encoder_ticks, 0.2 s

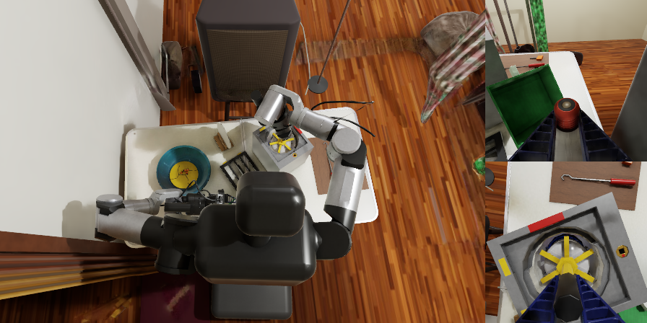R joints -101 -39 78 -77 -85 98 47, 441 -132 299, 10 -34 -93, -97 -26 0, 23. L joints -25 74 -78 -116 3 -32 66, 153 42 204, 3 -98 -19, -100 -3 0, 26. Camera -45 28 1403, 31 1 -95, 2 -100 -1
896,1604,2932,1171,1080,3159,2578,23,1768,2893,1160,728,2079,1682,2803,26

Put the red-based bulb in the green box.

893,1624,2931,1219,1068,3177,2652,0,1775,2852,1151,796,2073,1658,2815,0
